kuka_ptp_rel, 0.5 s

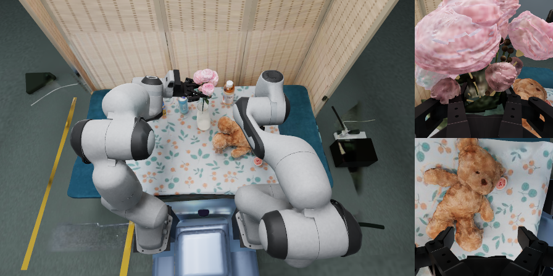R joints -1 -41 1 -154 1 113 44, 332 -247 307, 2 0 -100, -100 -2 -2, 85. L joints -25 5 18 -127 -87 109 85, 538 -23 320, 11 -95 -29, -99 -11 0, 41. Camera -199 -22 1200, 48 -1 -88, -4 -100 -1

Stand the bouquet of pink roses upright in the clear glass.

L: PTP_REL {A1 1.22, A2 4.89, A3 -0.20, A4 -1.90, A5 -2.57, A6 -1.60, A7 6.94}
L: GRIP(2.3)
